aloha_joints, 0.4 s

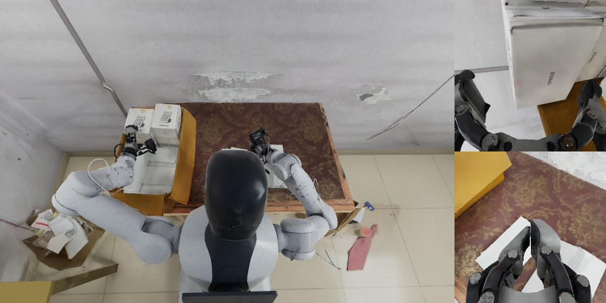R joints 124 47 -107 -132 -37 13 66, 458 -122 299, 75 52 -42, 57 -82 0, 0. L joints 117 40 -75 -108 50 46 0, 531 454 254, 97 -3 -22, -22 -5 -97, 119. Camera -110 22 1267, 47 -3 -88, -2 -100 2
[2.042, 0.699, -1.311, -1.889, 0.875, 0.804, -0.006, 0.99, 2.162, 0.826, -1.868, -2.310, -0.643, 0.219, 1.148, 0.00]

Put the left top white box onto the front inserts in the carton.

[2.111, 0.659, -1.351, -1.850, 0.998, 0.823, -0.053, 1.00, 2.162, 0.826, -1.868, -2.310, -0.643, 0.219, 1.148, 0.00]
